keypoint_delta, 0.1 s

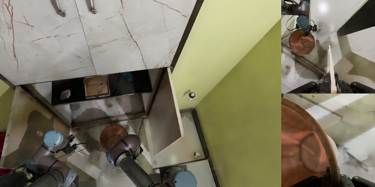R -92 1944 216, -4 98 17, 26 18 -95, 10. L -355 1247 176, -6 100 6, -70 0 -71, 9. Camera 2183, 6 92 39, 100 -7 0

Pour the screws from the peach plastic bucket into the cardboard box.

R500506500499500496494498515 L500500500506500506494500494
